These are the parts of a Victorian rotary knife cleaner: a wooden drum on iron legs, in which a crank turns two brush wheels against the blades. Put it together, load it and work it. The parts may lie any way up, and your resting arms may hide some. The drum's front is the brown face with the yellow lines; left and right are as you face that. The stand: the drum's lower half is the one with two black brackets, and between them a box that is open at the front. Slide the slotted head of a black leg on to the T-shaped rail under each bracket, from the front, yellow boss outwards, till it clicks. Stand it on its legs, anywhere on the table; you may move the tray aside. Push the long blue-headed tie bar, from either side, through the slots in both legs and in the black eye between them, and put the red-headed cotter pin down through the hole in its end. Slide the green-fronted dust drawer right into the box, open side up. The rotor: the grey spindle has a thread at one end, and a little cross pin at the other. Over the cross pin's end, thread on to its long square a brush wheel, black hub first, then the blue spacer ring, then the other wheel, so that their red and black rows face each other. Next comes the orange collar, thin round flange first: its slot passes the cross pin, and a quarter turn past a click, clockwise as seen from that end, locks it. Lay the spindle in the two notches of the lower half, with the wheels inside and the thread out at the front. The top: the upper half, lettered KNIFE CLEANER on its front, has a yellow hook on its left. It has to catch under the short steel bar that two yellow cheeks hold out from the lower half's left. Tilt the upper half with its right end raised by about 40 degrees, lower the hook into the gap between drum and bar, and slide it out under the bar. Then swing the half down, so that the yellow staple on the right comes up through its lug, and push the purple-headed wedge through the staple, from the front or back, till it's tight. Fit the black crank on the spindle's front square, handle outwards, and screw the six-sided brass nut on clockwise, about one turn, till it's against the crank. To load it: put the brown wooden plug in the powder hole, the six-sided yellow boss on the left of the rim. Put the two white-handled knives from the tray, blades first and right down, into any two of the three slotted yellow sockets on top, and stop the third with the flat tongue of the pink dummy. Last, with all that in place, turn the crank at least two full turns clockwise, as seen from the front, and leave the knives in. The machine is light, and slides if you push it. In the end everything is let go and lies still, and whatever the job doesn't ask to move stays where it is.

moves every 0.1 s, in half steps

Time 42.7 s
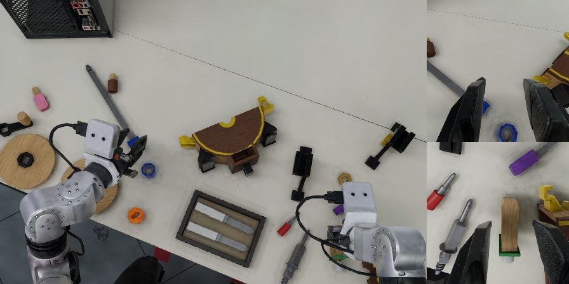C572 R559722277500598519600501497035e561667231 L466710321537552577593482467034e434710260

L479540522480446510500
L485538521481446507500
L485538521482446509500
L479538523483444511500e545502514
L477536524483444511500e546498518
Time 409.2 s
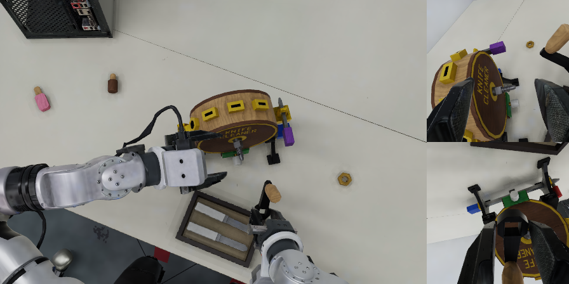C572 R521705286482569570405470505026e562663222 L504682304585545528513533407058e421664280

R485482532547518546490 L399494597448488506514
R489484530545518547490 L402508574454490497520
R487486527545518547490 L416522553459492490514
R487484527545518547490 L454534536472496490507
R492486527543518547490 L487534527484498491500
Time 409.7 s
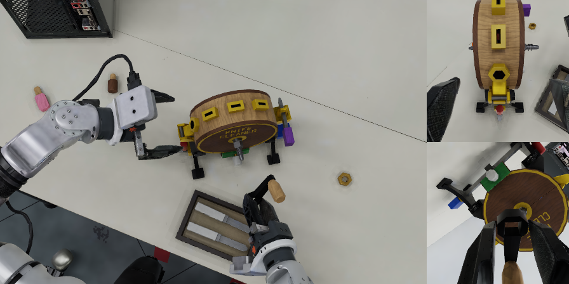C572 R518705291474537589424435505026e561677219 L487688317584552517519502402081e417664276

R493486526543518547490e474594489 L514530518493500494500
R494488528543520547490e464598491 L521526515
R493482537542520541490 L513512512
R495478545540518536490 L504502509
R495486541525510520490 L499496507
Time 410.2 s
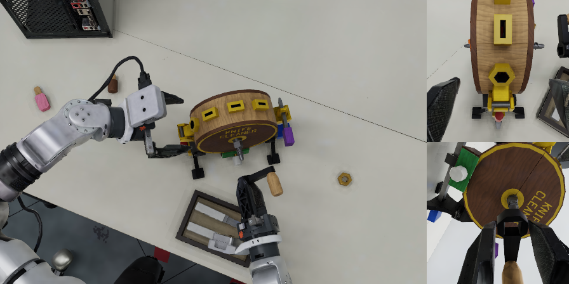C572 R515705300480504598451413494026e553696220 L490692319585551515518499402081e419667279

R498490538512504508490 L498494505
R498492522 L500494504
R497492508 L500494504
R495492498 L499494503
R495490498 L499494503
